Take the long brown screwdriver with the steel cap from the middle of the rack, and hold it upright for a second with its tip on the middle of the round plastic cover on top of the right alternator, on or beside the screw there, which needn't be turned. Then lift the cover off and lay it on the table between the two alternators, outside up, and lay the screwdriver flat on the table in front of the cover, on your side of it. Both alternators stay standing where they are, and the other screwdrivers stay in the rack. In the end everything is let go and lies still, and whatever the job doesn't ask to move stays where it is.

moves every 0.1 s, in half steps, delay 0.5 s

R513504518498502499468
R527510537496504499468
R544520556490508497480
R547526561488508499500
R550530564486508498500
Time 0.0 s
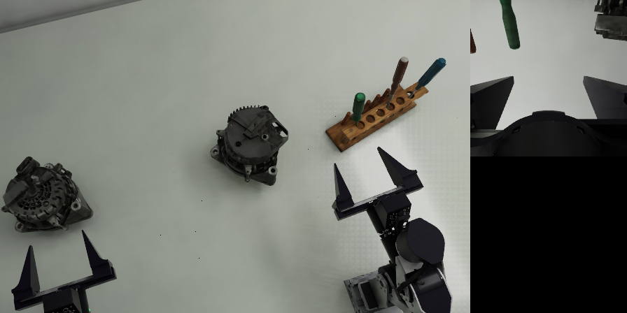C571 R559689316466502594406508466088 L420691277467501594406488467088

R534522543490504499500
R533518545492506500500
R537514552494506498500
R547520563490506499500
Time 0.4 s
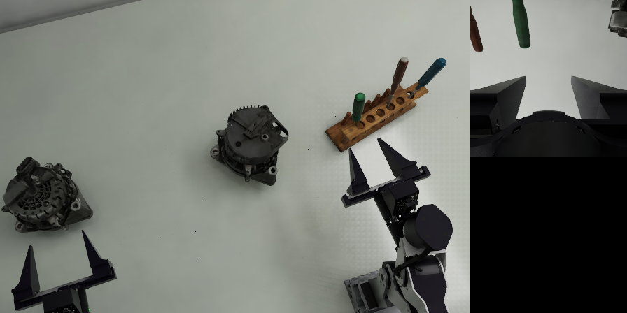C571 R564688323468502595406507468057 L420691277467501594406488467088

R532516542492504500500
R533512545494504498500
R537510552494504498500
R545514561492506500500
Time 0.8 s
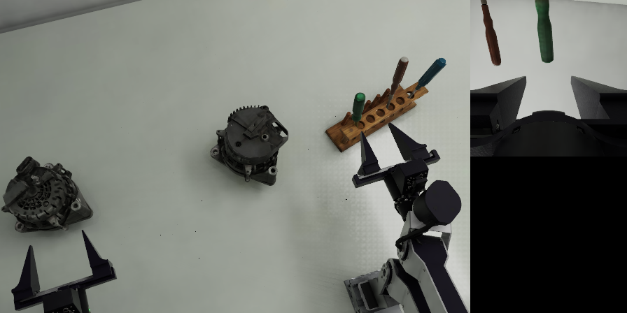C571 R571691333472506596404507471056 L420691277467501594406488467088

R533510545494504498500
R527506537
R524506534496502499500
R524508532
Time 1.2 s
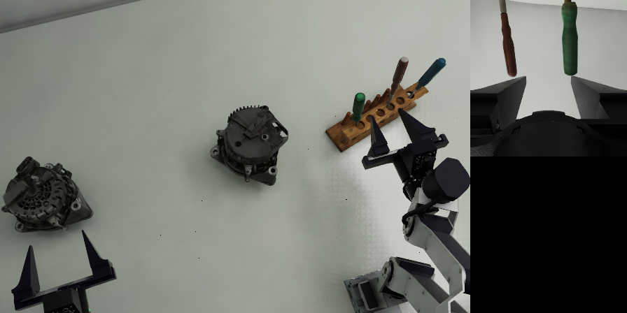C571 R578693342475511596404506474056 L420691277467501594406488467088

R520506526496502501500
R517508521
R512506516498502499500
R511508513
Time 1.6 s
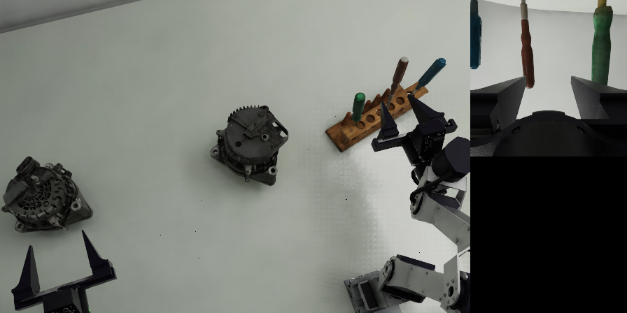C571 R585695350477514596403506476056 L420691277467501594406488467088

R511508513
R511506513498502499500
R511506513
R508504508
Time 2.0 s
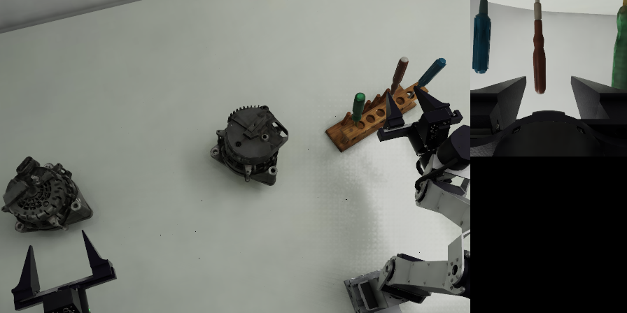C571 R588695355479515597403506478056 L420691277467501594406488467088

R505506504
R502504501
R500504500
hold
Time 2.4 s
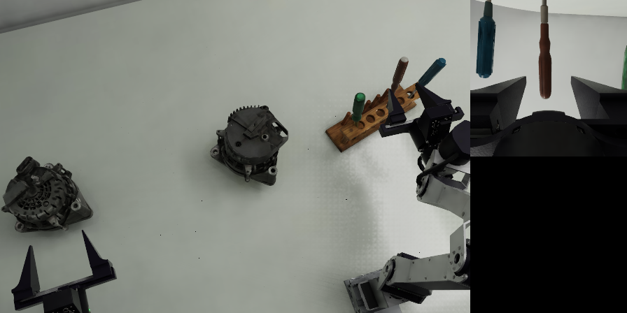C571 R590696358480515597402506479056 L420691277467501594406488467088

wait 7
R498502516
R494504529
R490504535
R490500522
R493498519
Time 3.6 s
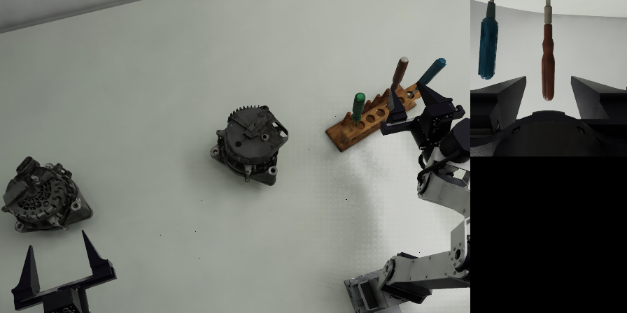C571 R591696358480516597402506479056 L420691277467501594406488467088

R493498519
R491498518
R491498516
R491498516
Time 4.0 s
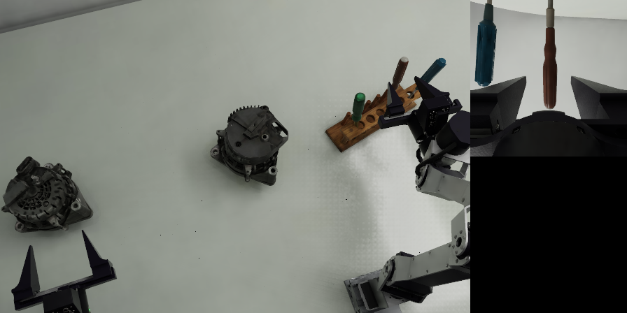C571 R590698363481517597402506479056 L420691277467501594406488467088

R491498518
R492498514
R493496509
R495496505
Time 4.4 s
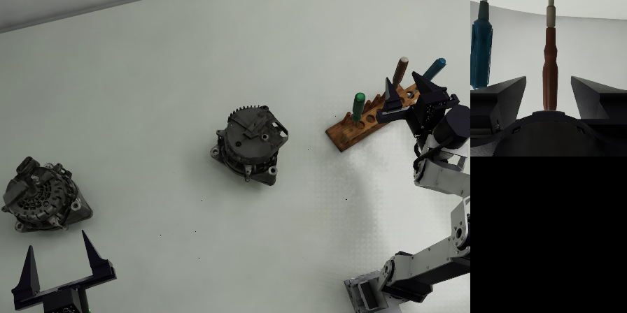C571 R590698366481517597402506479056 L420691277467501594406488467088

R495496503
R494498500
R494498500
R494498500
